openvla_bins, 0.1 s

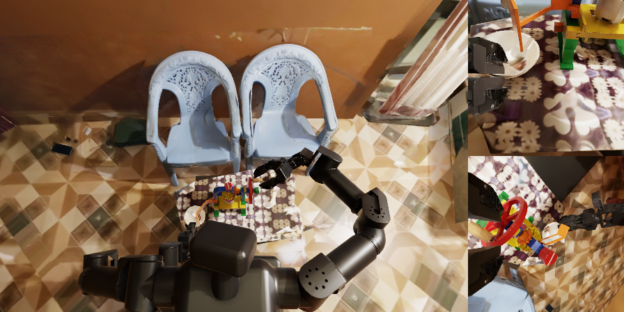R 114 113 1141, -68 45 57, -54 -84 2, 35. L -213 379 1317, 15 -23 96, 6 97 22, 4. Camera 1405, -1 -43 -90

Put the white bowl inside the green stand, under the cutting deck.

136 127 133 119 127 150 104 146 139 124 127 128 128 0
